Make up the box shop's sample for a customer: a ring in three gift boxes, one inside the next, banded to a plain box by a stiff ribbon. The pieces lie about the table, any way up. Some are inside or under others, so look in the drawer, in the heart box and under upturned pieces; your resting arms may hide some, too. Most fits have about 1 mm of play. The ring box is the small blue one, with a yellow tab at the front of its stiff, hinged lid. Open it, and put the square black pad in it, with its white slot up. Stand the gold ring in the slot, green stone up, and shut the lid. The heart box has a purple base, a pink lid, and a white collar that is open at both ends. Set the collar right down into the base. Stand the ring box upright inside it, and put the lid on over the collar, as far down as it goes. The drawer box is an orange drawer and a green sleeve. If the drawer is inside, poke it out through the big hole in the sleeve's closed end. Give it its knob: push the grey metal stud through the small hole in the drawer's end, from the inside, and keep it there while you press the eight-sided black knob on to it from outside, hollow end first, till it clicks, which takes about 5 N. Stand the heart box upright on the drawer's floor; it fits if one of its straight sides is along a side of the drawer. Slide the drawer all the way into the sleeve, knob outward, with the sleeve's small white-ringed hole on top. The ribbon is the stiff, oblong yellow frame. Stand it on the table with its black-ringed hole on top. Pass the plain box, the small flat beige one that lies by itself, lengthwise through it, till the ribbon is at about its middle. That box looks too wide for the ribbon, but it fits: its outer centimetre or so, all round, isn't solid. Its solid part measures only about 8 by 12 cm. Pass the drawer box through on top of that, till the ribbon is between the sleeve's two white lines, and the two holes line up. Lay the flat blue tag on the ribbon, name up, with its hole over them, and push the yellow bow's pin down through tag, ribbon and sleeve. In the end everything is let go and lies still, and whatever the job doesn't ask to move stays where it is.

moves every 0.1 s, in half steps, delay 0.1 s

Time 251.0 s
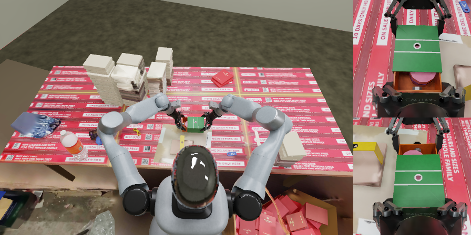C556 R533788425449586499501502600093e599671357 L505787428551586499498500400086e416691364

hold
hold
L502500499500500500516
L502500499500500500516
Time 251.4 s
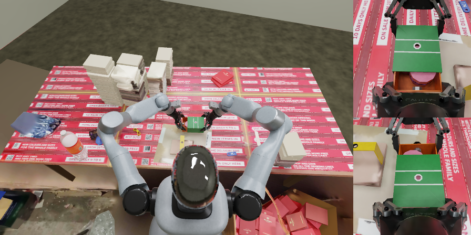C556 R533788425449586499501502600093e599671357 L505787428551586499498500400086e416690364

L502500499500500500514
L500502497500500500505
L499502498
hold
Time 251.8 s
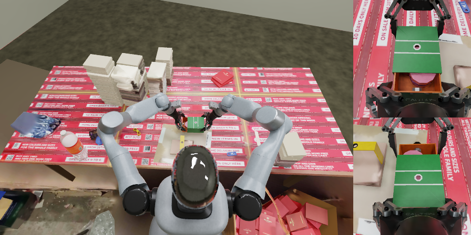C556 R533788425449586499502502600093e599671357 L506787428551586499498500400101e416690364

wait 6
L484500500
L472500501
L469500503
L477498501502502499500
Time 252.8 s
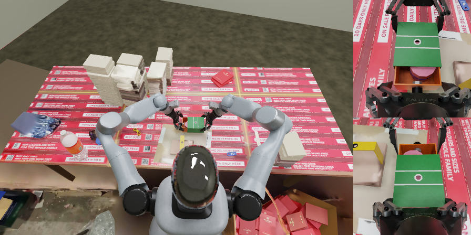C556 R533788425449586499501502600093e599671357 L502787428551586499498500400101e414690363

L482498500
L483500501
L487500500
L486498502
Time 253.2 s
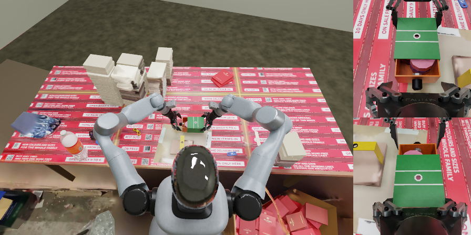C556 R533788425449586499501502600093e599671357 L498786428552585499497500400101e412690362

L483498501
L488498502
L494500500
hold
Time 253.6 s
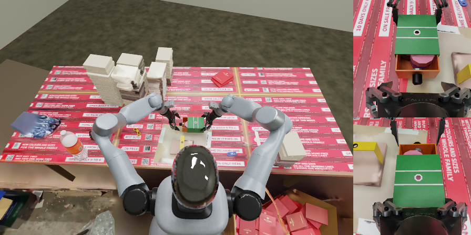C556 R533788425449586499501502600093e599671357 L496786428552585499497500400101e411690361

hold
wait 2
L500500500500502500460
L500500500500502500460
L500500503500500500469
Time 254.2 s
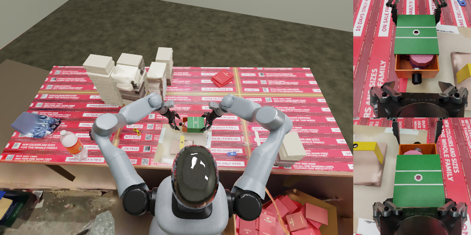C556 R533788425449586499501502600093e599671357 L496786428552585499497501400081e411690361

L501500502500500500489
hold
hold
hold
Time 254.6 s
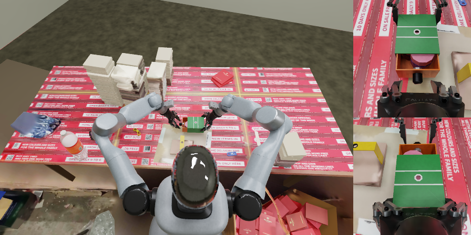C556 R533788425449586499501502600093e599671357 L496786429552585499496501400061e411690361

hold
L504500499
L509500498
L521500497
L533500498
L536500496
L530500495
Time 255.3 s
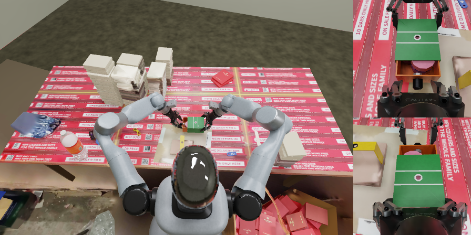C556 R533788425449586499501502600093e599671357 L500786429552586499496501400061e413690362

L524500498
L520500499
L517502499
L517502499
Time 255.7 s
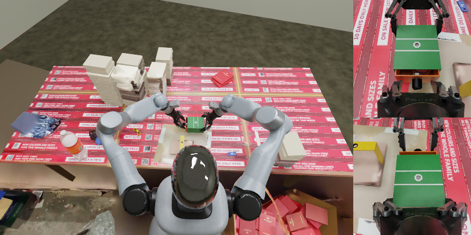C556 R533788425449586499502502600093e599671357 L504786428552586499496501400061e415690364

L514502498
L514500498
L514500498
L510500499
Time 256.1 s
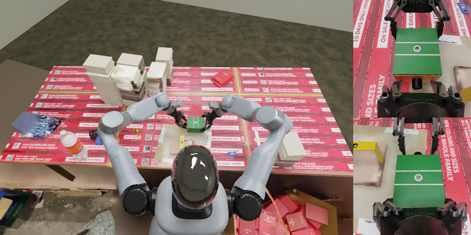C556 R533788425449586499502502600093e599671357 L507786428552586499496501400061e417690364

L504502499
L503502497
L503502497
L503502497
L503502497
L503502497
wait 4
L492490499
L482480500
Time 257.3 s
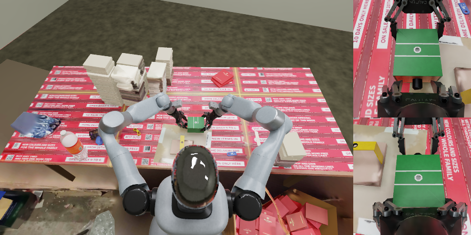C556 R533788425449586499502502600093e599671357 L507786428552586499497501400061e417690364

R500490497 L464460494
R502482493 L451448492
R505482496 L458462494
R505464490 L475474471501500504500
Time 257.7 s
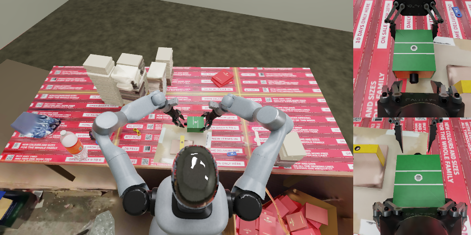C556 R533786424448586499501502600093e599669356 L502778426553585498496500400061e412686361

R506444482 L485474445501502507500
R504440486 L489470447501502507500e478458471
R506442479 L493482443501502507500e484458475
R507442468 L492490436501500507500
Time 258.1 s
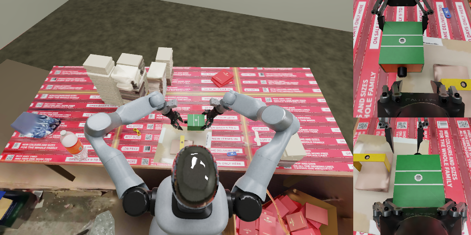C556 R533776421448586499501502600093e602663352 L500773417550587498496500400061e406680356

R507438468 L496490430501502507500
R506446458500498500490e533472456 L497494429501502507500
R507454447e539476451 L499498428501502507500e491458474
R503460445 L497502432500502506500e498452476
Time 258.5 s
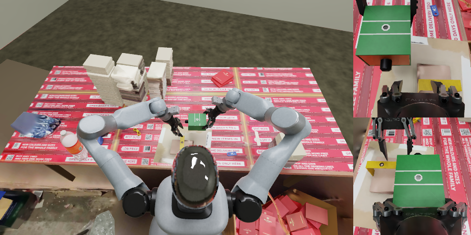C556 R534764414449586499501502600093e607656344 L500771403546589498495500400061e403675351

R502482438501498502490 L496510446502502506500
R507506431 L495520454
R510518434 L494516465500500503500e506474492
R505534444498498501490 L493512485e519466497
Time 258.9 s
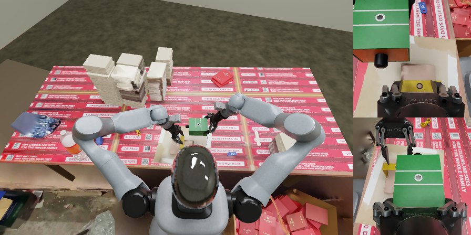C556 R534762400447585499500502600093e614654335 L500773390544590497494500400061e402670347

R504550452 L493510501
R507560449 L493512504
R505564456 L497506505
R504570465 L495504504e520476502
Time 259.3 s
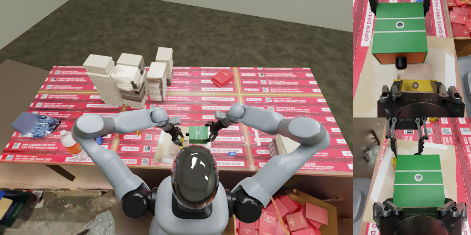C556 R535770393447585499499501600093e617656333 L500775390543590498494500400061e404666347

R504572468 L495502504e521468500
R502564475e510536518 L492500509
R500554482e507534518 L494502505
R497544487 L495500507
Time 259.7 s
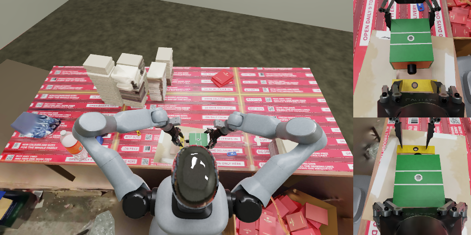C556 R535783389447585499499501600093e619661336 L500775390543590497494500400061e407663347

R495534488 L495500507e516480500
R491524492 L495500507e517476499
R486516496 L494498508
R485512497 L494500508
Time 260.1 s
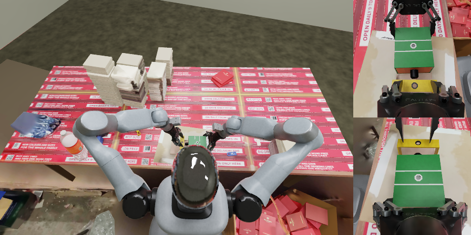C556 R533788387447585498499502600093e618664339 L500775390543590497494500400061e408660347

R487512498 L495498507
R493510498 L495498507
R492508499 L495498507e513484500
R489506499 L495500507e514482498
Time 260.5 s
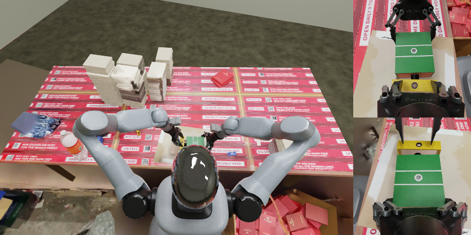C556 R530790387447585498499502600093e617665341 L500775390543590497494500400061e409660347

R492506499 L494500508
R497504500 L494500508
R502504499 L495498507
L495498507
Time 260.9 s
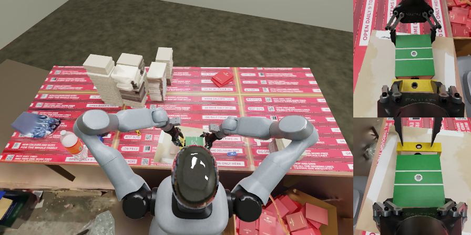C556 R529790387447585498499502600093e616665342 L500775390543590497494500400061e410658347

L495498507
L495498507
L495498507
L497500505
L497500505
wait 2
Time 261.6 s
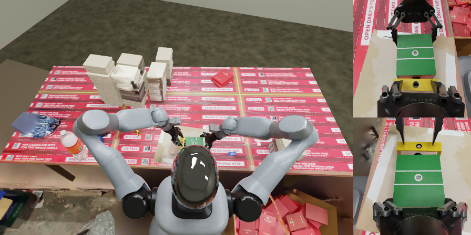C556 R529790387447585498499502600093e616665342 L499775390543590498494500400061e410658347

hold
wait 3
L500506500501502502525
L500512500501502502525
L500516500500500500518
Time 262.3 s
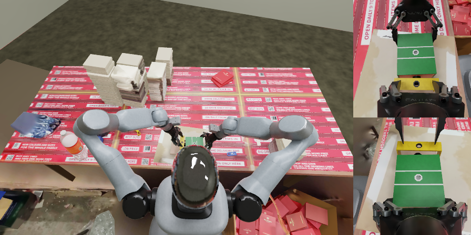C556 R529790387447585498499502600093e616665342 L499776391543590498493501400074e411658347

L499514498498500501505
L499512498
L497512497
L497510497
